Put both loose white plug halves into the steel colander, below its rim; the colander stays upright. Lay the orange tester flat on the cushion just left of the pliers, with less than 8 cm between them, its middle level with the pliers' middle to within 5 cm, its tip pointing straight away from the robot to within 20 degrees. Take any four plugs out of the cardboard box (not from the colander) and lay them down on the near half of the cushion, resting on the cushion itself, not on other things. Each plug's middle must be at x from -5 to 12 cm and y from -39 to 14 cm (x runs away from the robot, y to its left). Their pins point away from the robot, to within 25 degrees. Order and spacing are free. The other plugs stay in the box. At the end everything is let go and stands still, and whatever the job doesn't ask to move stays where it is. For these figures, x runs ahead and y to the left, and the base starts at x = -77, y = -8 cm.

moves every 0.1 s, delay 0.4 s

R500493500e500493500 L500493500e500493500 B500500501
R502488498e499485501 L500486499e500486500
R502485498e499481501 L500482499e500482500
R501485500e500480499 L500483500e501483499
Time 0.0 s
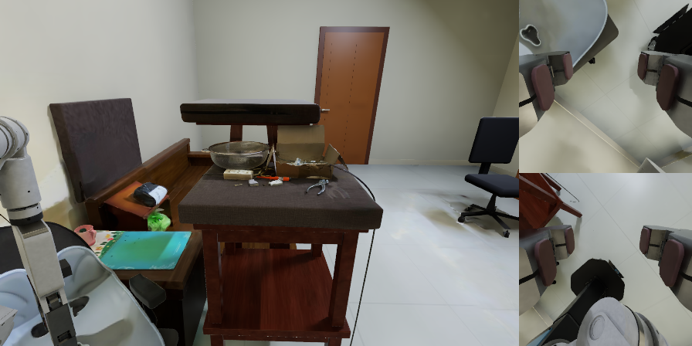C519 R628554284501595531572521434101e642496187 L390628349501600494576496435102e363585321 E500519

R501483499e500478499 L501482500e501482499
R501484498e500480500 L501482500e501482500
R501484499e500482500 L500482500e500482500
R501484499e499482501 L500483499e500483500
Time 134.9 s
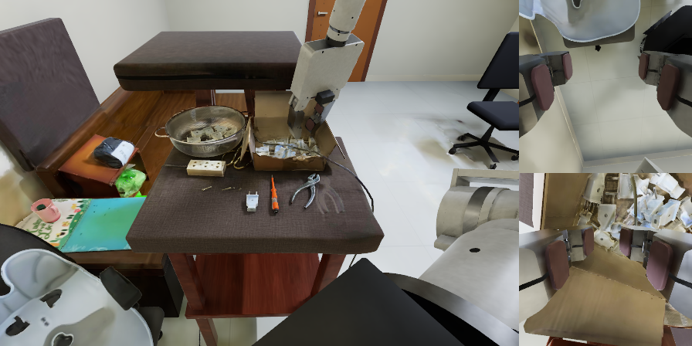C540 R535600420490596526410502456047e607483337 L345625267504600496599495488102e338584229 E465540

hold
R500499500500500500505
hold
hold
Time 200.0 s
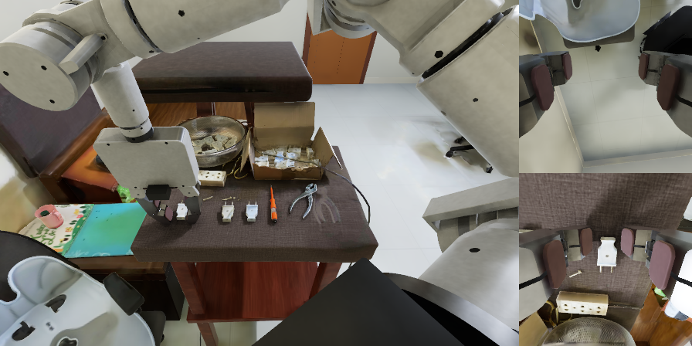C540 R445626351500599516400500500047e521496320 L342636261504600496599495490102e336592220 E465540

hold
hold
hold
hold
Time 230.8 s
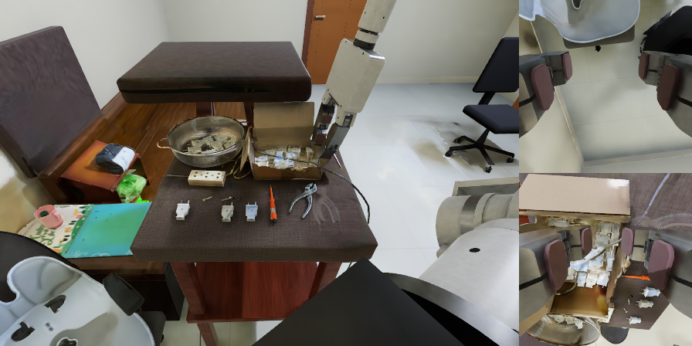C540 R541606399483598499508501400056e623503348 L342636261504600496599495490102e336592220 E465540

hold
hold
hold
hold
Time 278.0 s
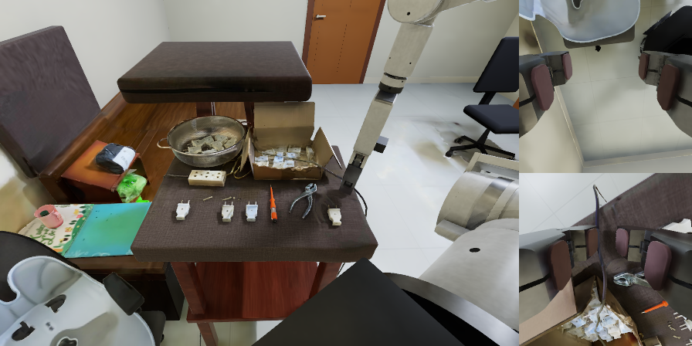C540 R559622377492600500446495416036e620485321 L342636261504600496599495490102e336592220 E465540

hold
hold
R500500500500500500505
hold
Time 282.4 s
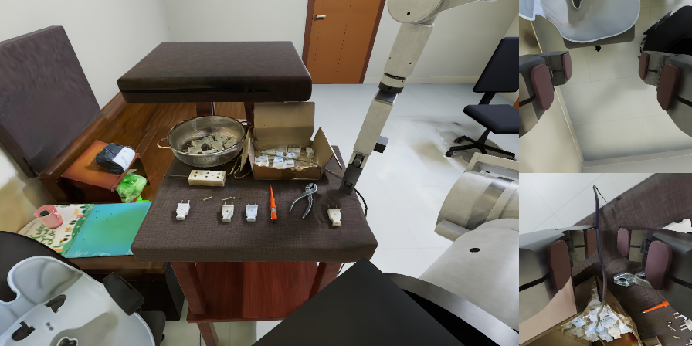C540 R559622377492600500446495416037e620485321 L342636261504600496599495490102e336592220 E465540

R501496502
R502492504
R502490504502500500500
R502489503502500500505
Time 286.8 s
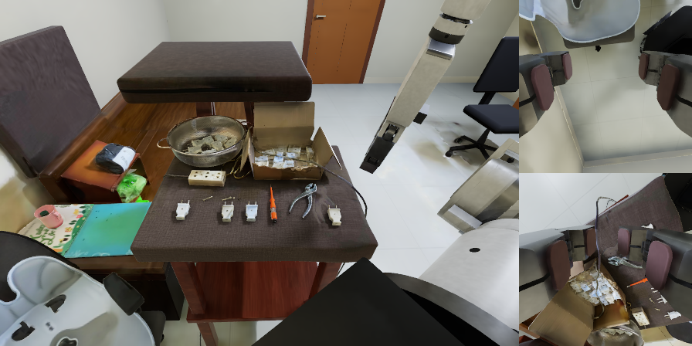C540 R563593368492599513445507416040e627484293 L342636261504600496599495490102e336592220 E465540

hold
hold
hold
hold
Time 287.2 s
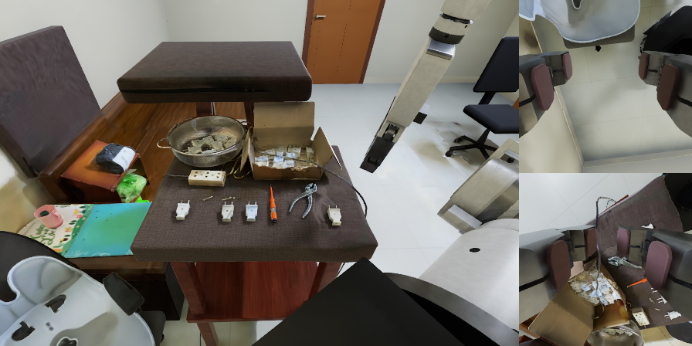C540 R563593368492599513445507416041e627484293 L342636261504600496599495490102e336592220 E465540

R500500500500500500505
hold
hold
hold
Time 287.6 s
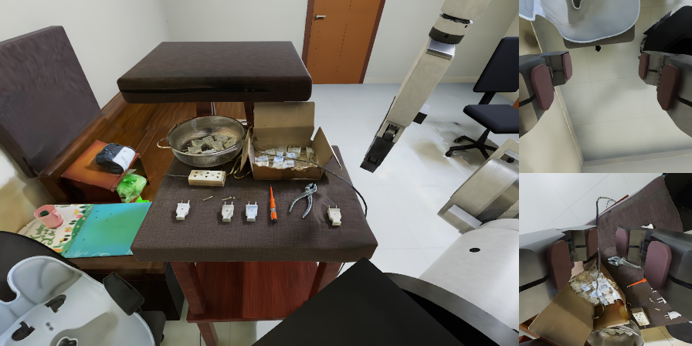C540 R563593368492599513445507416039e627484293 L342636261504600496599495490102e336592220 E465540

hold
R500500500500500500505
hold
hold
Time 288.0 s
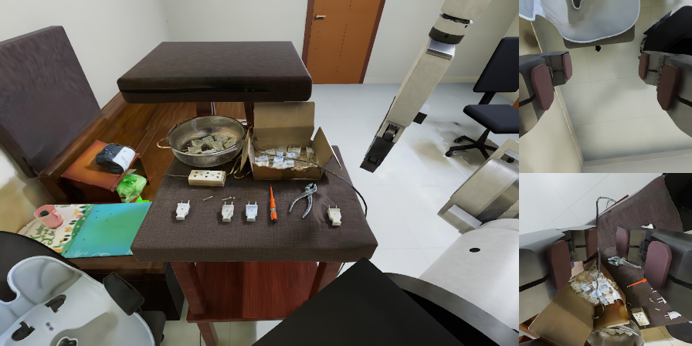C540 R563593368492599513445507416036e627484293 L342636261504600496599495490102e336592220 E465540

hold
hold
hold
hold
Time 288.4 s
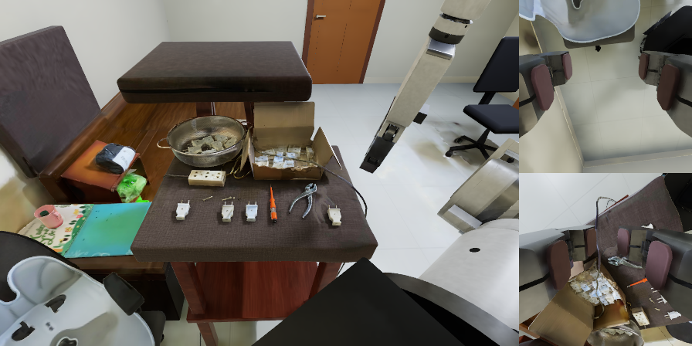C540 R563593368492599513445507416039e627484293 L342636261504600496599495490102e336592220 E465540

hold
hold
hold
hold
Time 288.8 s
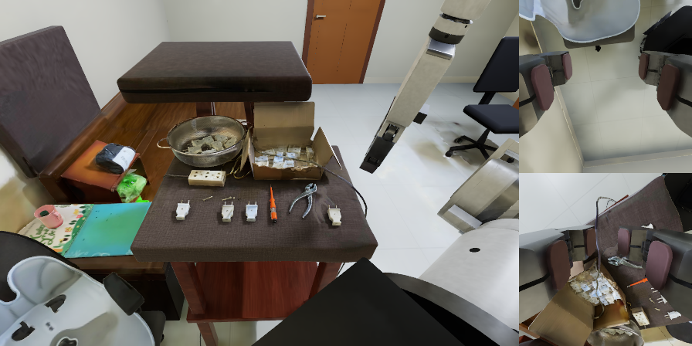C540 R563593368492599513445507416041e627484293 L342636261504600496599495490102e336592220 E465540

hold
hold
hold
hold
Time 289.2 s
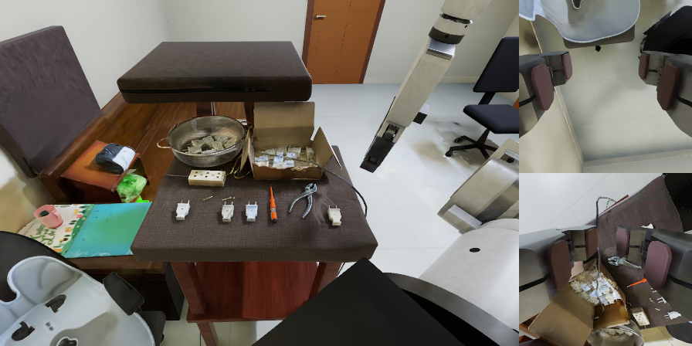C540 R563593368492599513445507416041e627484293 L342636261504600496599495490102e336592220 E465540

hold
hold
hold
hold
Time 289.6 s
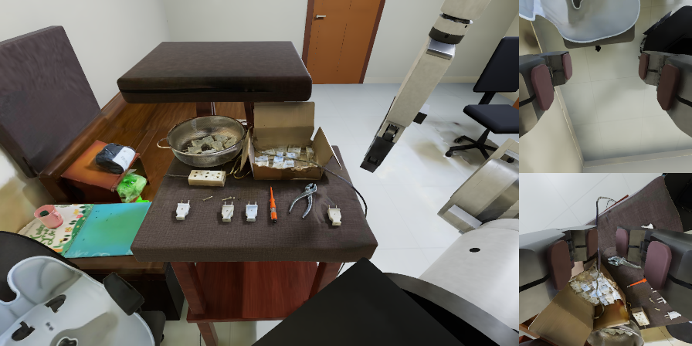C540 R563593368492599513445507416037e627484293 L342636261504600496599495490102e336592220 E465540

hold
hold
R500500500500500500505
R499499500
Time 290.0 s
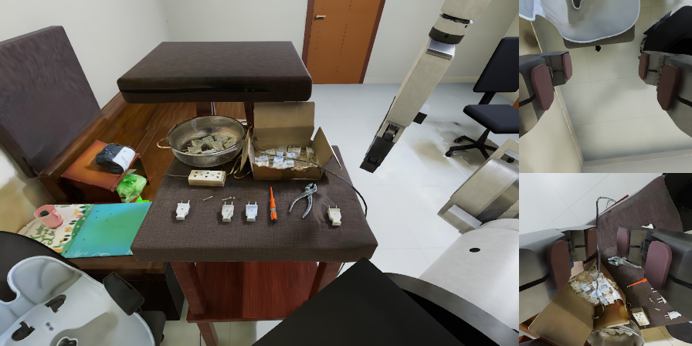C540 R563593368492599513445507416036e627484293 L342636261504600496599495490102e336592220 E465540

hold
hold
hold
hold
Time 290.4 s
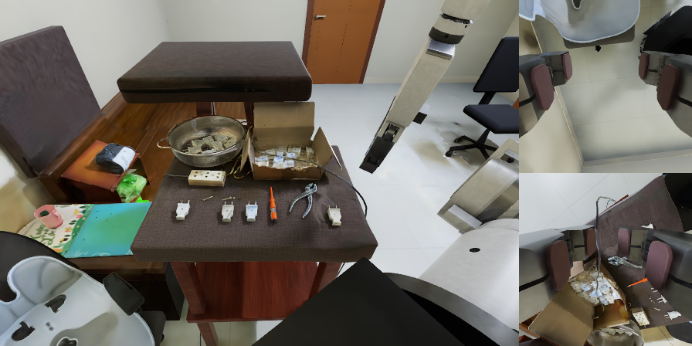C540 R563593368492599513445507416039e627484293 L342636261504600496599495490102e336592220 E465540

hold
hold
hold
hold
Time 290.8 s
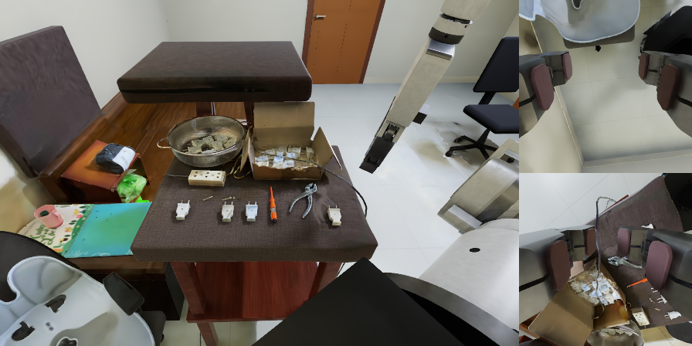C540 R563593368492599513445507416041e627484293 L342636261504600496599495490102e336592220 E465540

hold
hold
hold
hold
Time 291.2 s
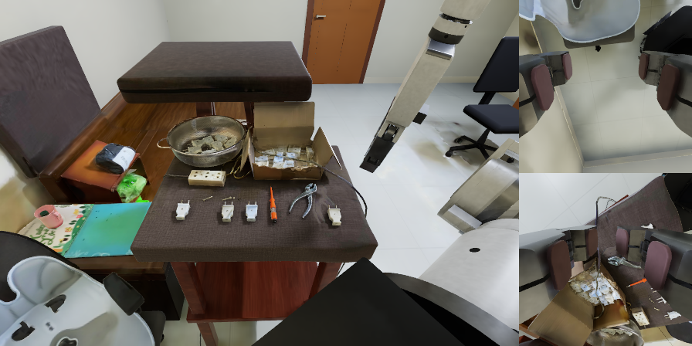C540 R563593368492599513445507416041e627484293 L342636261504600496599495490102e336592220 E465540

hold
R500500500500500500505
hold
hold
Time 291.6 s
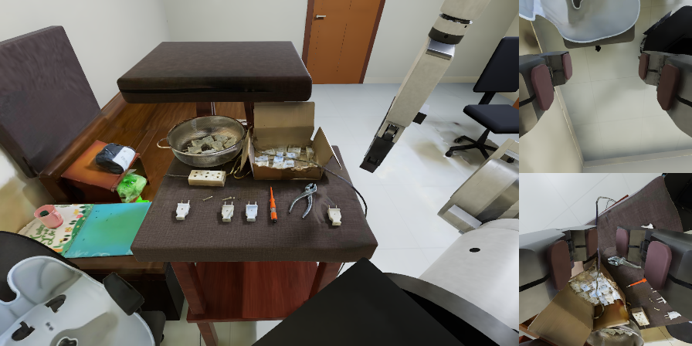C540 R563593368492599513445507416036e627484293 L342636261504600496599495490102e336592220 E465540

hold
hold
hold
hold
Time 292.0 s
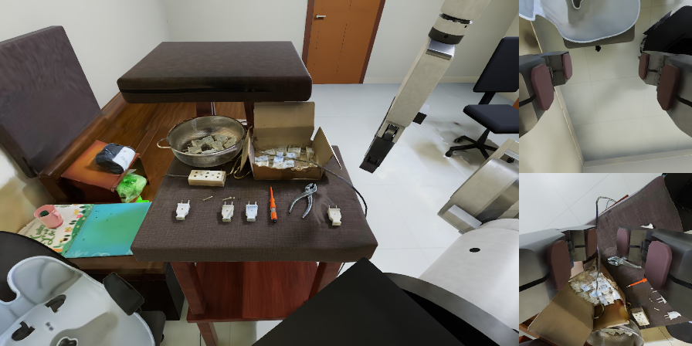C540 R563593368492599513445507416036e627484293 L342636261504600496599495490102e336592220 E465540

hold
hold
hold
R500500500500500500505
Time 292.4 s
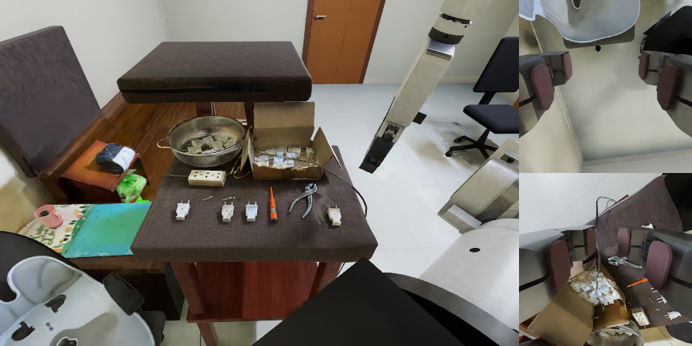C540 R563593368492599513445507416039e627484293 L342636261504600496599495490102e336592220 E465540

hold
hold
hold
hold
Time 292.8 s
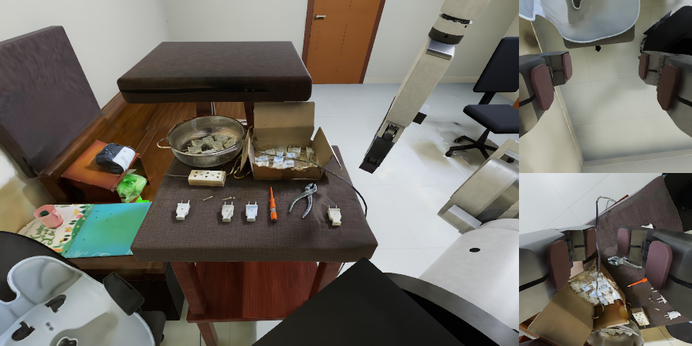C540 R563593368492599513445507416041e627484293 L342636261504600496599495490102e336592220 E465540

hold
hold
hold
hold
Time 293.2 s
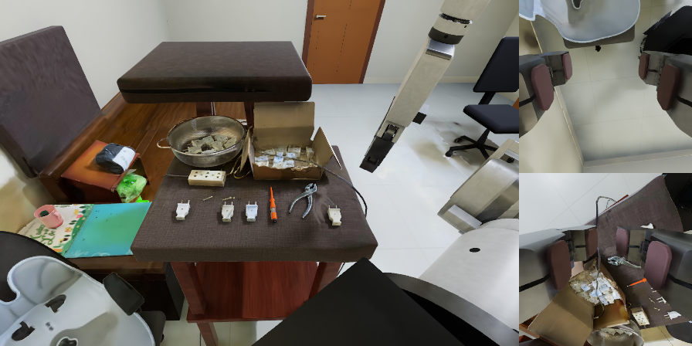C540 R563593368492599513445507416041e627484293 L342636261504600496599495490102e336592220 E465540

hold
hold
hold
hold
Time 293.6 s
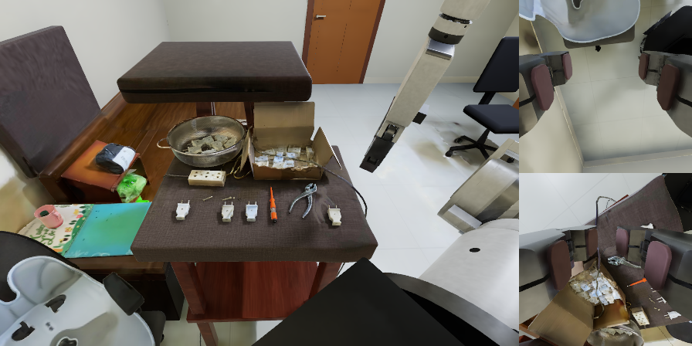C540 R563593368492599513445507416037e627484293 L342636261504600496599495490102e336592220 E465540

hold
hold
hold
hold
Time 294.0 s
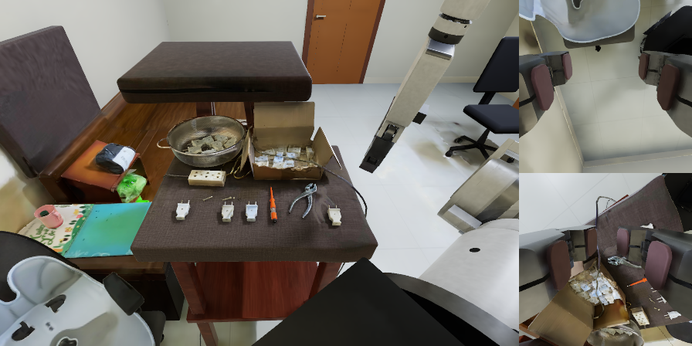C540 R563593368492599513445507416036e627484293 L342636261504600496599495490102e336592220 E465540

hold
hold
hold
hold
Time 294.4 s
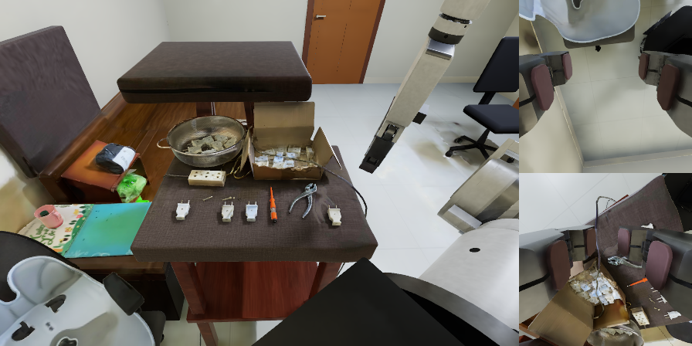C540 R563593368492599513445507416039e627484293 L342636261504600496599495490102e336592220 E465540

hold
hold
hold
hold
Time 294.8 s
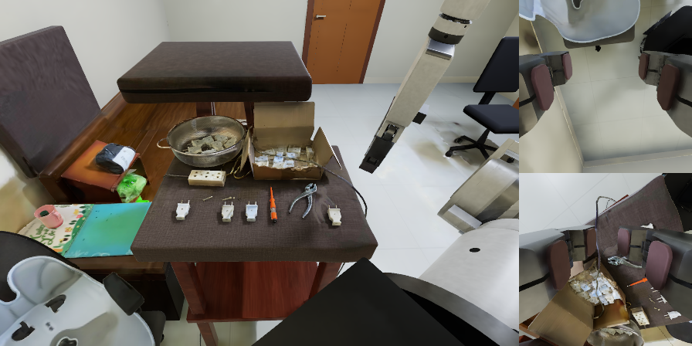C540 R563593368492599513445507416041e627484293 L342636261504600496599495490102e336592220 E465540

hold
hold
hold
hold
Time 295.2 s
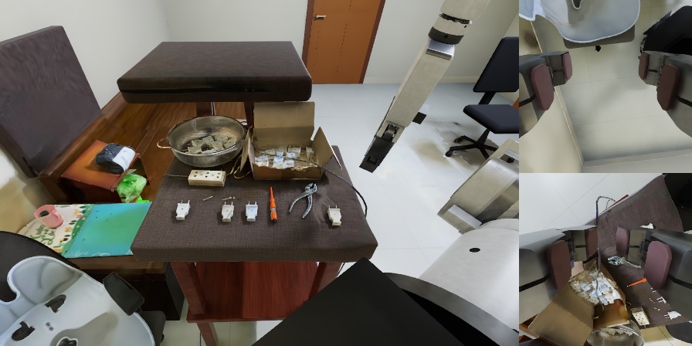C540 R563593368492599513445507416039e627484293 L342636261504600496599495490102e336592220 E465540

hold
hold
hold
hold
